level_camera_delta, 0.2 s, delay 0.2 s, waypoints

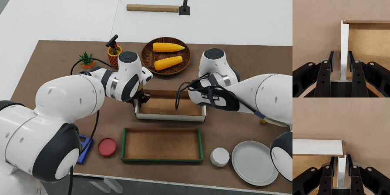R 219 932 533, 3 100 -1, 100 -3 -4, 26. L -103 924 532, -1 100 0, 100 1 -7, 30. Camera 949, -5 85 52, 100 6 0

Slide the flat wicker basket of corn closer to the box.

R498489503501500500501 L504495498499501499499
